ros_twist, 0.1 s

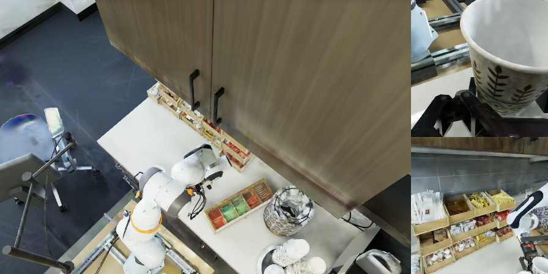R 301 98 36, -77 43 -47, 48 88 1, 68. Camera -15 -375 1722, 35 29 -89, 64 -77 0

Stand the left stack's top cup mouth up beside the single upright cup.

twist: {linear: {x: -0.004, y: 0.000, z: -0.032}, angular: {x: -0.02, y: 0.01, z: 0.02}}
gripper: {position: 0.068}
